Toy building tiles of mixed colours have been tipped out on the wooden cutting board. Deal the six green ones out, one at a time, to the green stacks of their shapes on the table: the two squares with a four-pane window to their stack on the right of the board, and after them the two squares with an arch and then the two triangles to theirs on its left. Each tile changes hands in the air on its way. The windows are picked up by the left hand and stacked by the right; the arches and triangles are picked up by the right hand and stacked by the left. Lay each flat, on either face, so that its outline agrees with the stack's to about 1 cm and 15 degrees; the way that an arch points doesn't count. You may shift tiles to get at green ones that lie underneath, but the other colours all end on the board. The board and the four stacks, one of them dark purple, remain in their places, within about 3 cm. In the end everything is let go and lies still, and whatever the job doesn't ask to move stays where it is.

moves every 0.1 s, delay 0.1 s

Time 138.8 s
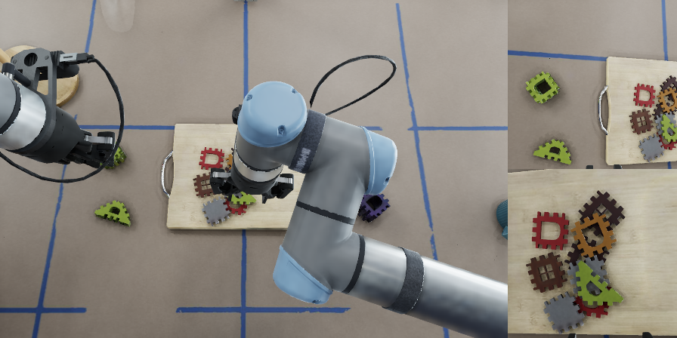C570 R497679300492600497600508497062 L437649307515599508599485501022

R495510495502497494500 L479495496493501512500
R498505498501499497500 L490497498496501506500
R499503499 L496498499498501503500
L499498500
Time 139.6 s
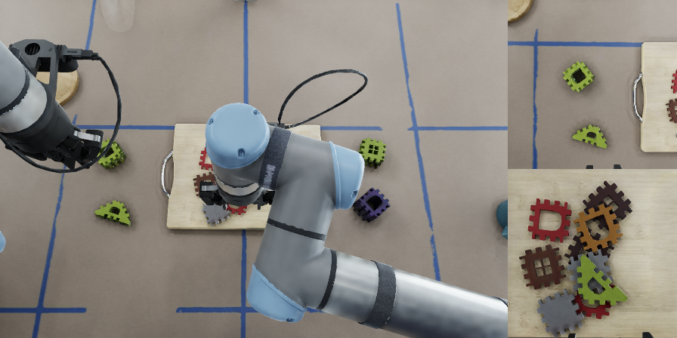C570 R495683298500600499600500500062 L430648306500600499600500500022

hold
hold
R500501502500502500525
R500503503500505500525
R500509509501517501525
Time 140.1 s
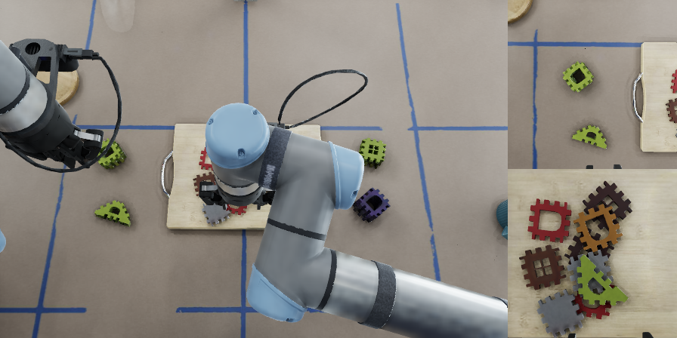C570 R495683298500600499600500499062 L430648306500600499600500500022

R499515515501529501525
R499522522501541502514
R499527527501551502500
R498529529501554502500
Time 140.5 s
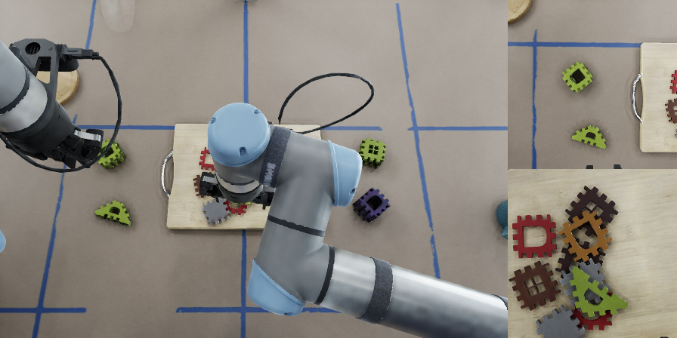C570 R495686301499600500598501479086 L430648306500600500600500500022

R499530529501554502500
R499527524501544502500
R499524518501533501500
R500520512501521501500
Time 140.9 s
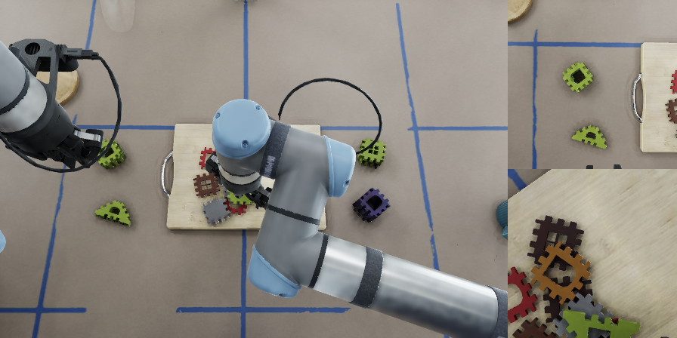C570 R494693307498600501582503443087 L430648306500600500600500500022

R500517508500512501500
R500512505500506500500
R500508503
R500504502
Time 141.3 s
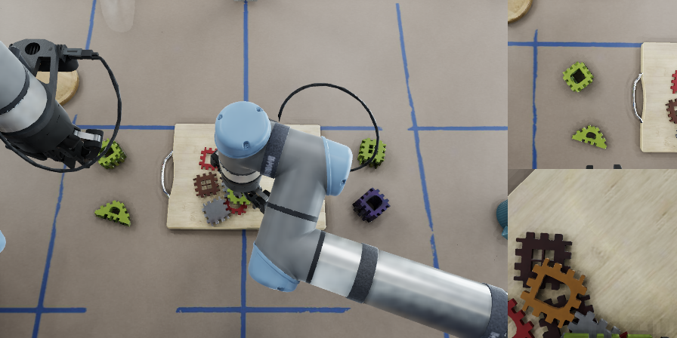C570 R494697310497600502572503430087 L430648306500600500600500500022

R500502501
R500501501500500500472
R500500501500500500472
R500500501500500500472
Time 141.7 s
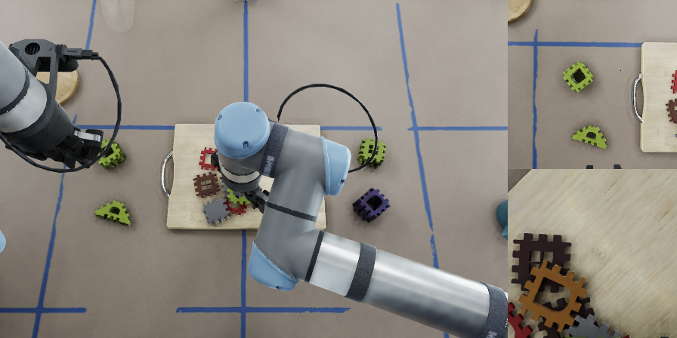C570 R494699310498600502571503429087 L430648306500600499600500500022

hold
R500499501500500500483
R501500500500500500486
R501500500500500500486
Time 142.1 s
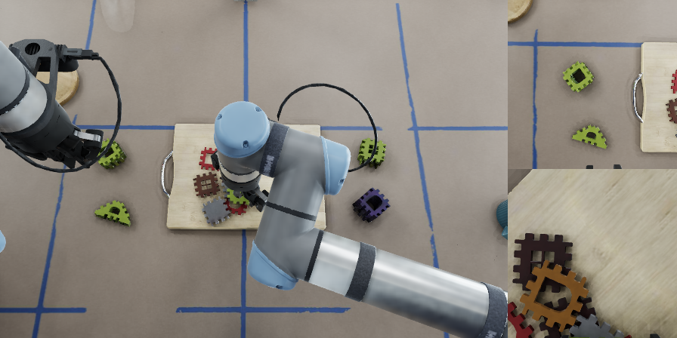C570 R494698310497600502571503429073 L430648306500600499600500500022

R500500500500500500486
R500489500501500502490 L502499500501501498500
R501478499501499504490 L504499500502501497500
R500463500502498513490 L514496501506506489500
R500452501503497522490 L522494502510509483500
R499438503504495534490 L536490503516515473500
R499428504505494545490 L546486503521520465500
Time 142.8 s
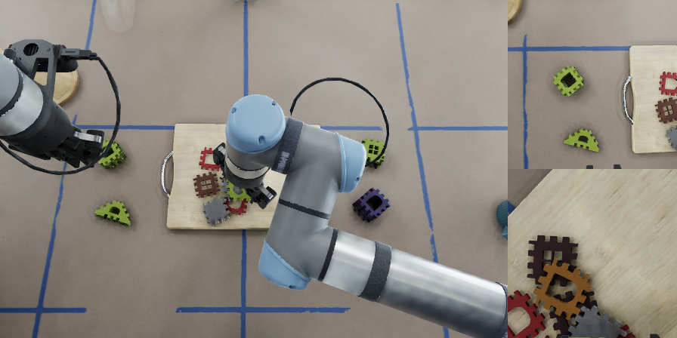C570 R494691310488599503571511431073 L433647307507600504600493495022

R499419504506493552490 L554482503524523459528
R500413504507492557490 L558480502526525455528
R501409503508491559490 L559478502527526453528
R503407502508491560490 L560477501528527452527
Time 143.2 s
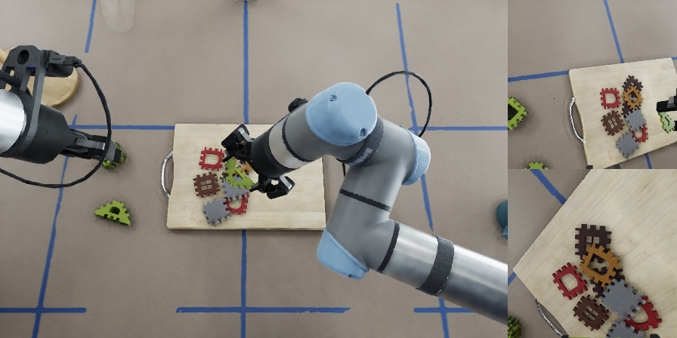C570 R493673312450586507564542435073 L446644308540590517590465474029

R504407501508491561490 L561477500528528451512
R506407501508490562490 L561476500529529450500
R506408501507490561490 L562476499529529449500
R507409501507490561490 L563475499530530448500
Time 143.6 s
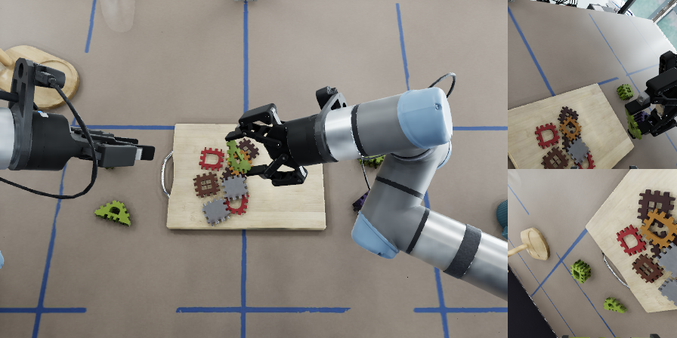C570 R492653314416554507541571443073 L460639309573564522565445447049

R507419501506491554490 L560475499530529448500
R507431501505493546490 L558476498529528449500
R507451500504495533490 L548479498525524457500
R506469499502497521490 L539483498520520464500
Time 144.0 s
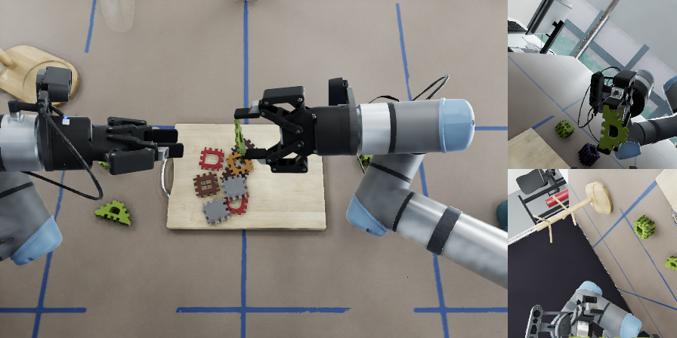C570 R493634314401513503510585449073 L475634309596526513527441424049

R504483499501498511490 L526488498514514475500
R502491500500499506490 L515492498509509485500
R501496500 L508496499505505492500
R500498500 L504498499502502496500
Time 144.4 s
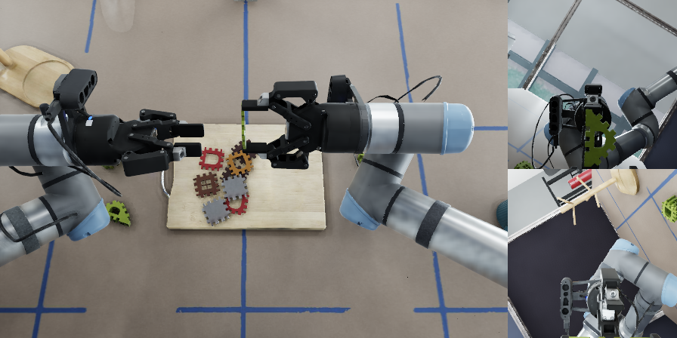C570 R494629314400500500500587450073 L482630309600502502502449414049

L502500499
hold
hold
hold
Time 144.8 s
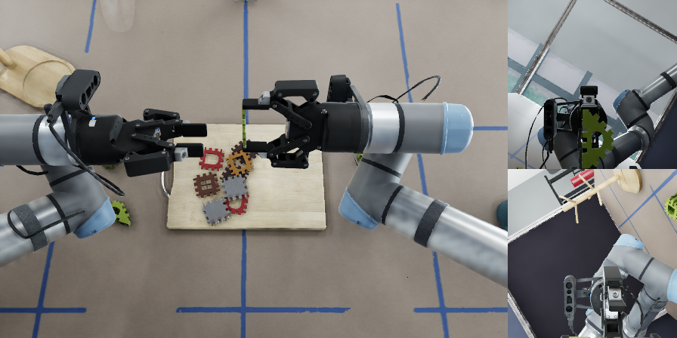C570 R494628314400498500498587450073 L483630309600499500500450413049

hold
hold
hold
hold
hold
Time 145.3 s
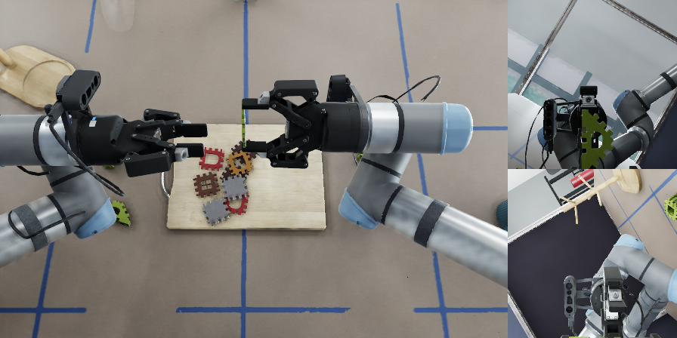C570 R494628314400499500499586450073 L483630309600499501500450414049

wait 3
L504499501
L508497502
L522494504501499500500
L535490505501498500500
L540491506
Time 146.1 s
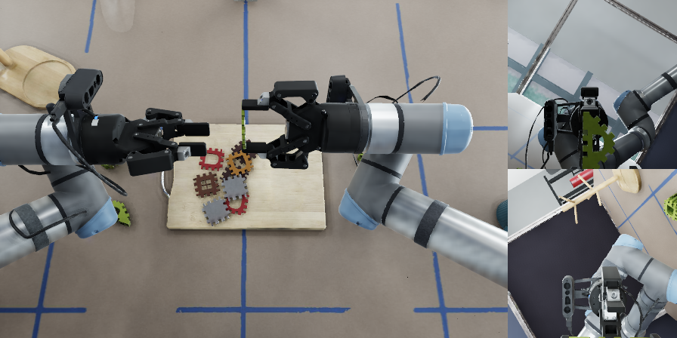C570 R494628314400499500499586450073 L485630309600499501500450414049

L541491505501498500500
L534493503
L526496502
L517498501
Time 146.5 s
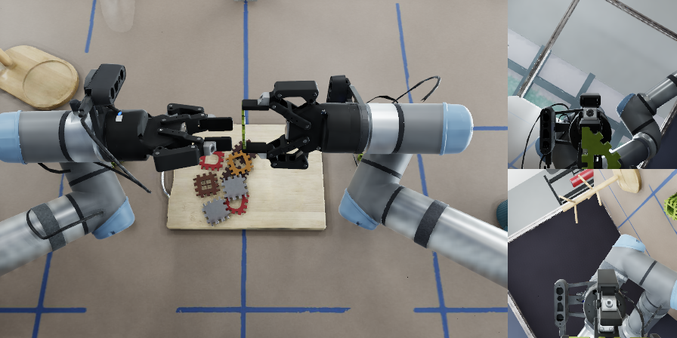C570 R494628314400499500499587450073 L494628310600499503502450413049

L510499501
L506499501501499500472
L504499501501500500472
L502499500501500500472
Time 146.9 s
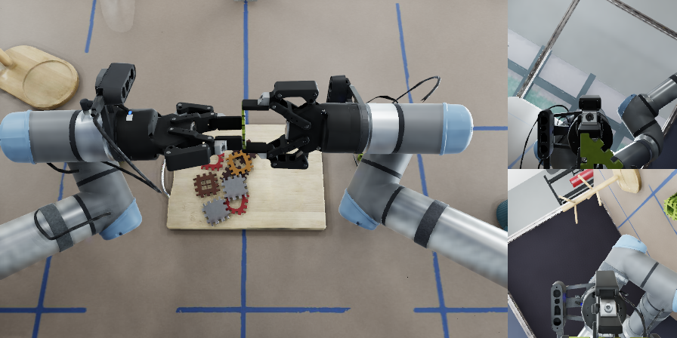C570 R494628314400499500499587450073 L497627311600499503502450413049

L501499500
L501500500500500500482
L501500500500500500482
L500500500500500500482
hold
R499499500500500500514
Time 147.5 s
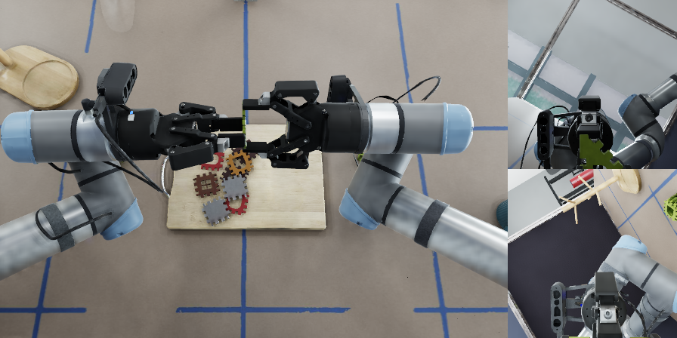C570 R494629314400499500499587450073 L497627311600499503502451413040

R500499500500500500514
R510500500501500499514 L490501499499499500490
R520500500501499497514 L480502499498498501490
R531504499503497489512 L471509497492492503490
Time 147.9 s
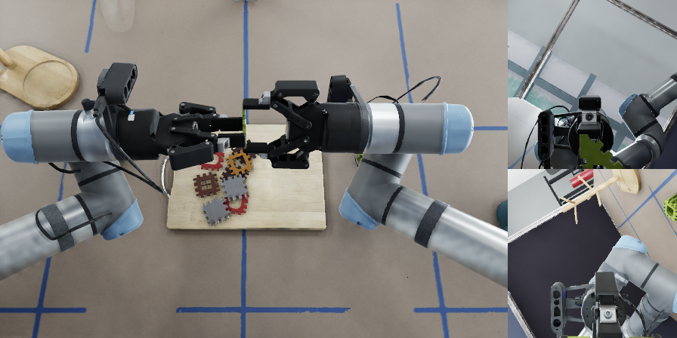C570 R495629314400499500499587450081 L497627311600499503503451413040

R540507499505495481500 L464516496486487505490
R547513497509492469500 L460526495477478509490
R552517497511489459500 L459535493470471512490
R556520496513487452500 L457542491464465515490
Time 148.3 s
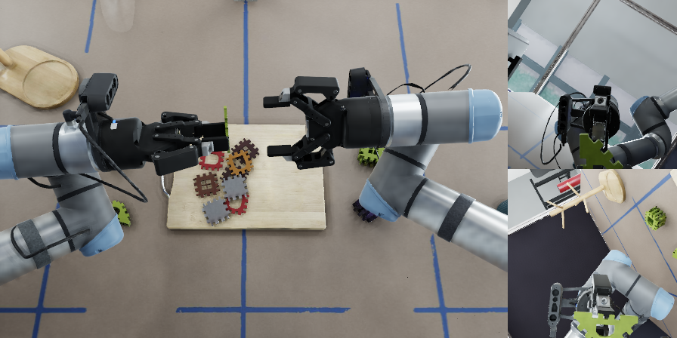C570 R503630314401514497513588454087 L490631310599504513513442419040

R560522495514485447500 L455546490461462516490
R559521495513485447500 L454548489459460517490
R550516494510488457500 L463537491469469513490
R549515494510488458500 L463537491468468513490
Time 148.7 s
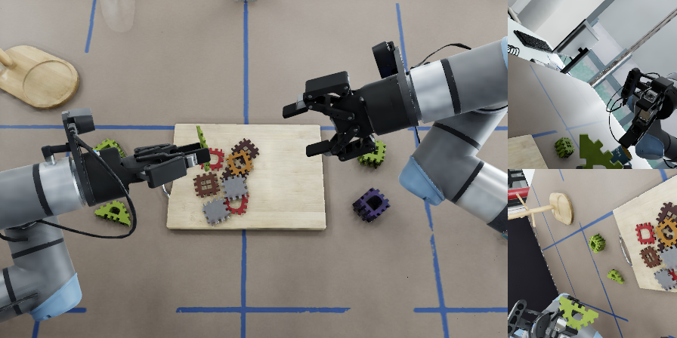C570 R515636314415552492552579467087 L480641308589525537542425449040

R541512494508490466500 L472526493478477510490
R543513495509489464500 L470530493474474511490
R536510495507491471500 L477522494481481508490
R542513495509490464500 L472528493476476510490
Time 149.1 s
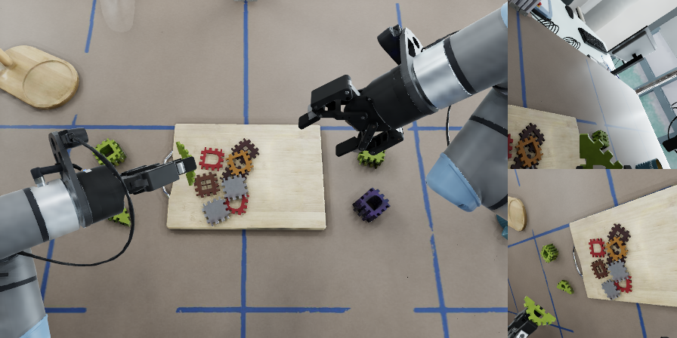C570 R525640313436576490576561478087 L473649306576543549558422478040

R548515495510489459500 L467534491471471512490
R555517495512487452500 L462540490465466514490
R553516494511486452500 L457545488461462516490
R552515494511487454500 L454547487459460517490
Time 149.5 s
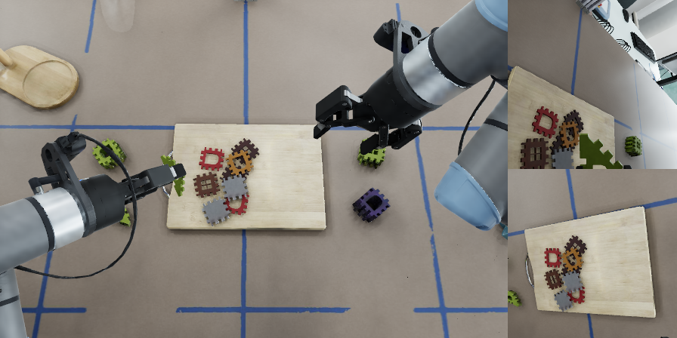C570 R534643313463593494593536488087 L467657305560561552567426510040

R542510494508489465500 L453548485458458517490
R530506495506492475500 L452547485458457518490
R518502496503495485500 L452547485458457518490
R509501498502497492500 L452546485458457518490
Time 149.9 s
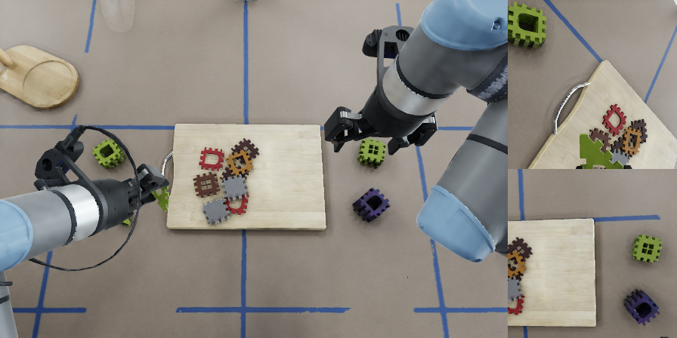C570 R545647312495600499600505498087 L456669302533585541565448555040

R504500498501498496500 L455543485460459517490
L457542486462460516490
L465533488469467513490
L473525491475474510490
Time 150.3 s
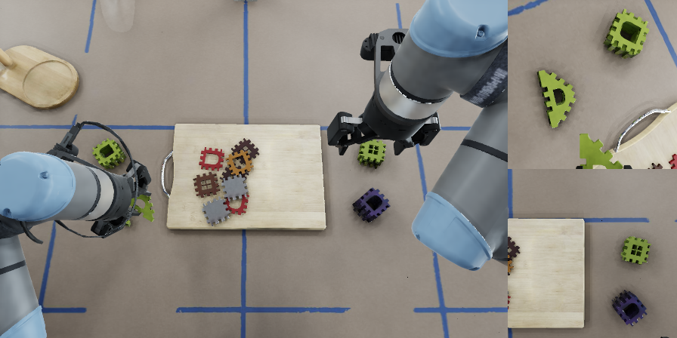C570 R547647311500600500600500500087 L446681298509598517547481586040

L482516494484483507490
L489509497490489504490
L493504498495494502490
L496502500497497501490
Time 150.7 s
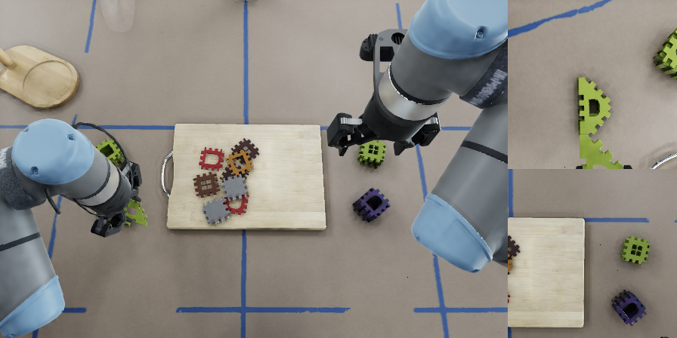C570 R547647311500600500600500500087 L441685296501600502532498595040

L497500500
L498500501
hold
hold
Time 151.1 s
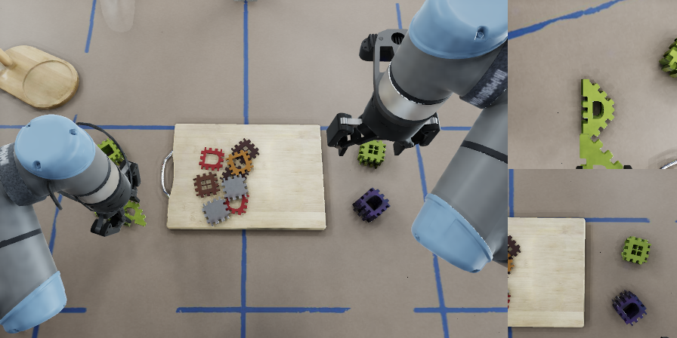C570 R546647311500600500600500501087 L440686296500600500530500595040

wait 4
L497502500
L494505501
L481514505
L470522509
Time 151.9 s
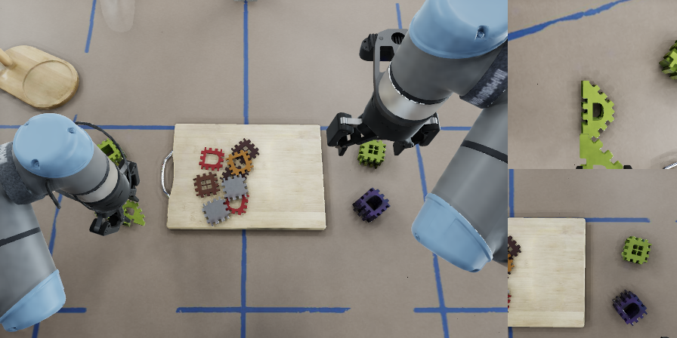C570 R546647311500600500600500500087 L439686296500600500530500595040

L464527511
L462530511
L470528508
L479525506
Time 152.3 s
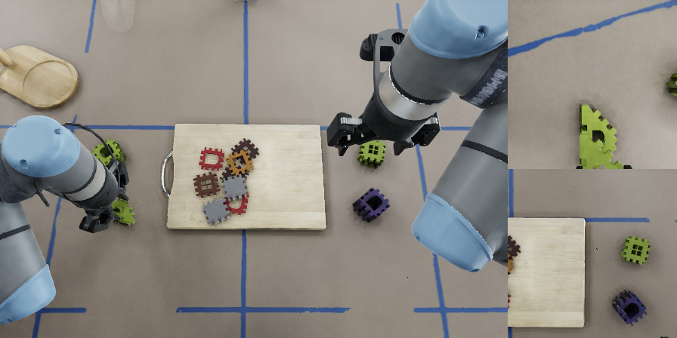C570 R547647311500600500600500500087 L432692299500600500530500595040

L487519503
L493515502
L497510501
L498506500
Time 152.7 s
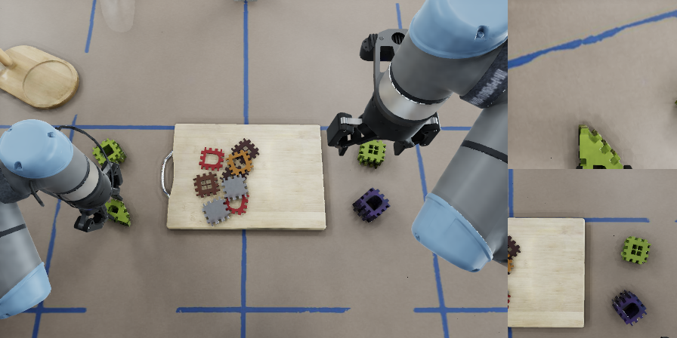C570 R547647311500600500600500500087 L428697300500600500530500595040

L499504499
L500502499
L500501499500500500514
L500501499500500500510
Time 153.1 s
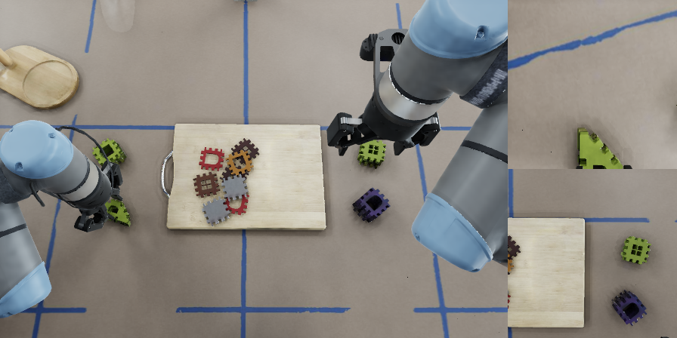C570 R547647311500600500600500500087 L428698300500600500530500595040

L500501499500500500510
L500501499500500500510
hold
hold
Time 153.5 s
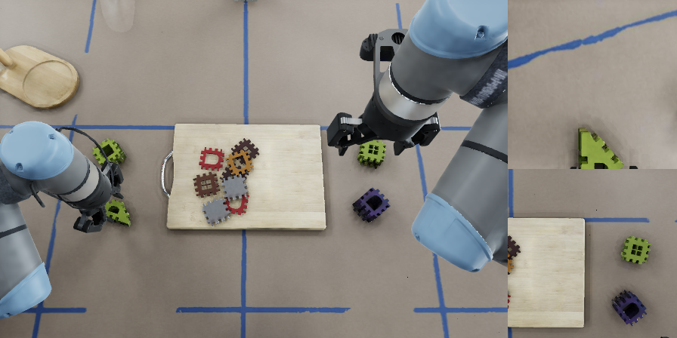C570 R547647311500600500600500500087 L428698300500600500530500595049

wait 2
L501489501
L501478501
L507461507
L513447513
L524432522
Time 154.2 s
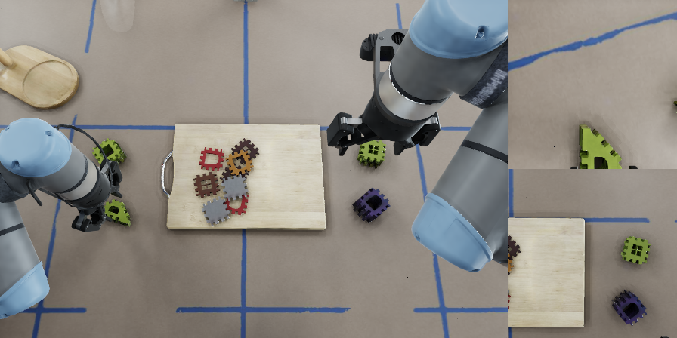C570 R547647311500600500600500500087 L428694300500600500530500595049

L533421530
L536420533
L537421534
L530437527
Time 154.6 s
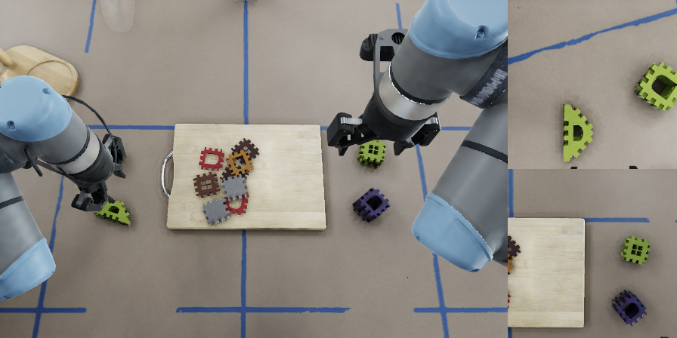C570 R547647311500600500600500500087 L435677306500600500530500595049

L522452520
L514469513
L508482508
L504490504
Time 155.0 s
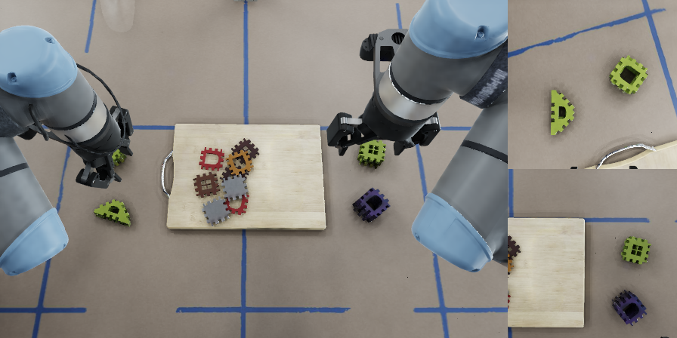C570 R547647311500600500600500500087 L441665312500600500530500595049

L502494502
L502496501
L501497501
L501498501
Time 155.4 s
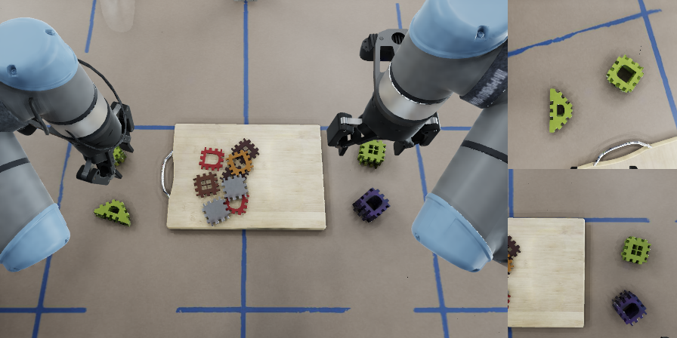C570 R547647311500600500600500500087 L441664312500600500530500595049

hold
hold
hold
hold
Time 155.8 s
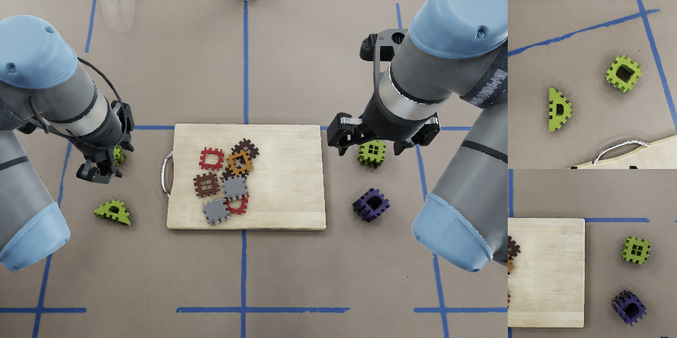C570 R547647311500600500600500500087 L442663312500600500530500595049

hold
hold
hold
hold
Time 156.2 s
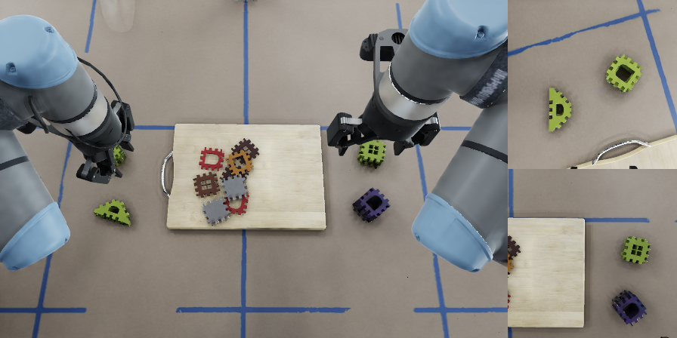C570 R547647311500600500600500500087 L442663312500600500530500595049

hold
hold
hold
hold
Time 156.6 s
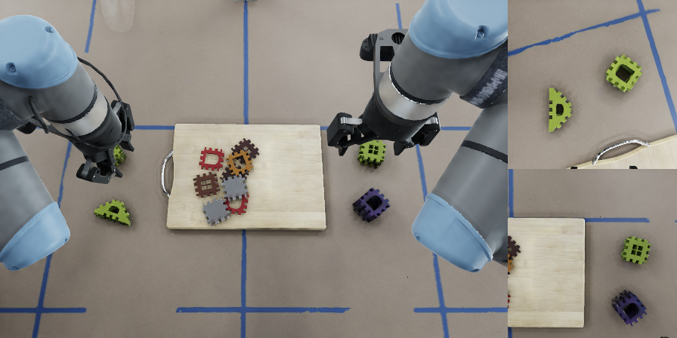C570 R547647311500600500600500500087 L442663312500600500530500595049

hold
hold
hold
